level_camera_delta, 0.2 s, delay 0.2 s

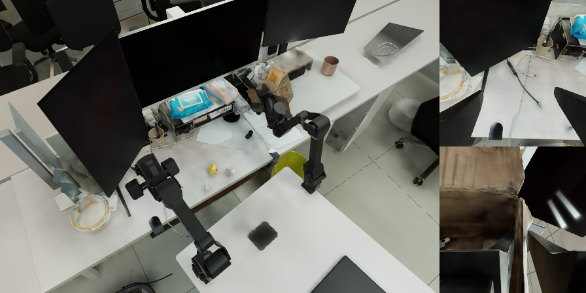R 220 985 1049, -16 -25 95, -37 -88 -30, 13. L -262 930 527, -45 66 60, 80 -2 61, 85. Camera 1230, 0 82 57, 100 0 0

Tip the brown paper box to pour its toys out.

R498506501502502491487 L500500500
